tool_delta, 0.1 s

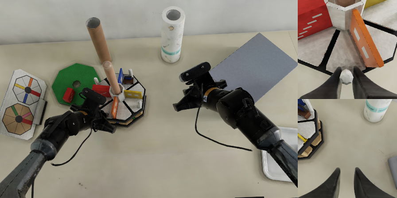R 115 642 296, -29 80 52, 88 1 47, 17. L -170 745 256, 25 87 43, 86 0 -50, 13. Camera 865, -1 92 39, 100 2 0

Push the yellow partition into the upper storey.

R466560465489511514499 L501515501509501483487
